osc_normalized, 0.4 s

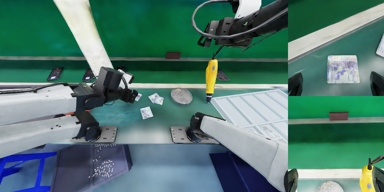R 277 -270 304, 82 3 -57, 2 -100 -2, 98. L 217 82 72, 68 -36 -65, -46 -89 0, 89. Camera -87 1 425, 61 0 -80, 0 -100 0

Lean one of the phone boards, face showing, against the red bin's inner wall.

[0.000, 0.000, 0.000, 0.000, 0.000, 0.000, -1.00, -0.031, -0.025, -0.092, 0.034, 0.026, -0.024, -0.79]
